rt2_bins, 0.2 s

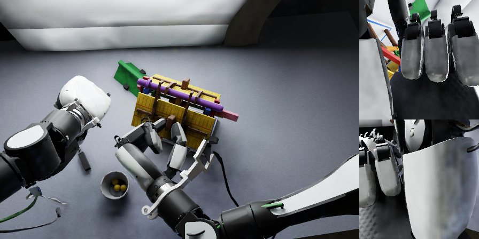R 402 48 168, 82 -37 -44, -41 -91 -1, 11, tips 23 91 78, 27 58 83, 23 74 8, 40 72 -2, 58 70 -13. L 426 251 129, -11 4 -99, 94 -32 -12, 20, tips 34 -96 69, 36 -54 75, 15 -76 6, 30 -74 -6, 46 -72 -18. Camera 166 40 744, 40 -2 -92, -6 -100 0

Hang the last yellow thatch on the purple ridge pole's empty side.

0 130 130 125 128 126 129 255 128 128 128 128 128 128 128 128 128 128 128 128 128 128 128 128 128 128 128 128 128 186 128 128 128 128 128 128 128 128 128 128 128 128 128 128 128
